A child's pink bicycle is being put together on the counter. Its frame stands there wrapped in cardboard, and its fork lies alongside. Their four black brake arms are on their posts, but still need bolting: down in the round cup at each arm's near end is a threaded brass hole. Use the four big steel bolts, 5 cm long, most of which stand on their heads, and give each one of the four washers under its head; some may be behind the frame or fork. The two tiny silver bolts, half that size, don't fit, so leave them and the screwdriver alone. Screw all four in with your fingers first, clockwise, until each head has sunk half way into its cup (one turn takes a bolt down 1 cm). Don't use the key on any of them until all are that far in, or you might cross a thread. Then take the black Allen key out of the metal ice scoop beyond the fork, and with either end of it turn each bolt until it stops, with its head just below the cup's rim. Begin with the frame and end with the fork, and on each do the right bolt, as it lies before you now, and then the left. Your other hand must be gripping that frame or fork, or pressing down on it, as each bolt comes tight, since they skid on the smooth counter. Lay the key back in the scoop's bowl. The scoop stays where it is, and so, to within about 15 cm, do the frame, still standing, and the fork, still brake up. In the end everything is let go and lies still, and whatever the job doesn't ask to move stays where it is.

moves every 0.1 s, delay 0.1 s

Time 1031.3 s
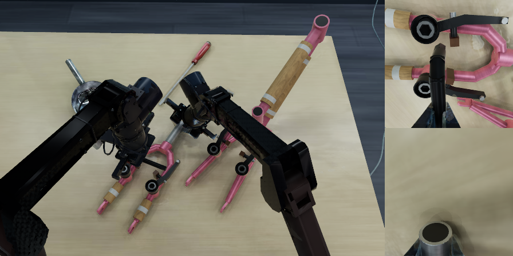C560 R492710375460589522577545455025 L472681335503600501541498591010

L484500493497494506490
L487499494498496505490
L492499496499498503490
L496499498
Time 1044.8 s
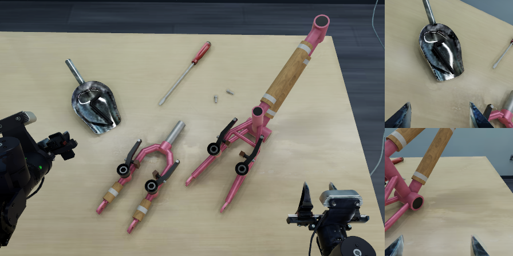C560 R575682320500515599600502500059 L425666337505546589594467511056

L493516457525502516500
L494520471523501515500
L496520481520500514500
L497514490515499510500
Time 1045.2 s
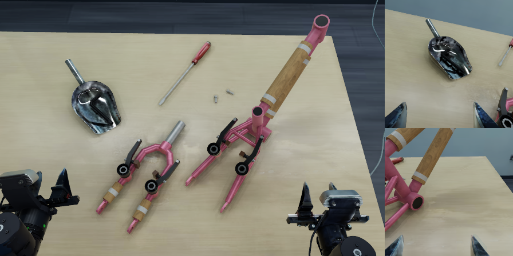C560 R575682320500515599600502499059 L424675323501520598599483502059

L497509495512499507500
L498502499507500504500
L500498500503500503500
L501494501
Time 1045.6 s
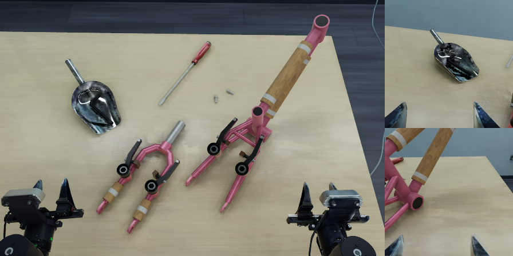C560 R575682320500515599600502499059 L423678322499511599599489503059

L501496501
L500496500
L500495500
L500497500
